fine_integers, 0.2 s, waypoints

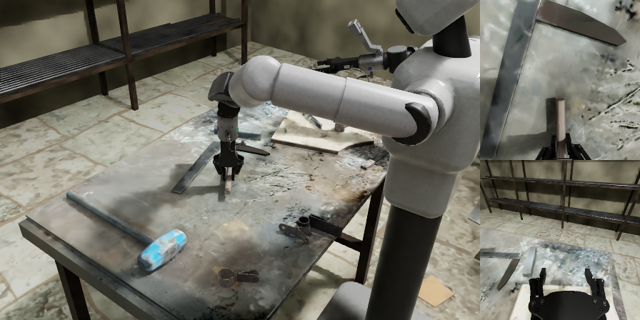R 466 -323 235, 93 25 -25, 27 -96 2, 70. L 496 149 33, 2 -3 -100, -83 -56 0, 17. Camera -186 1027 796, 50 -68 -54, -81 -59 0
46579,-32333,23532,-23493,-3356,-18207,7040,49594,14946,3304,27603,-14596,540,1743

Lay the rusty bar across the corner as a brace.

46579,-32333,23532,-23492,-3356,-18207,7040,49802,14843,4912,27599,-14572,656,0
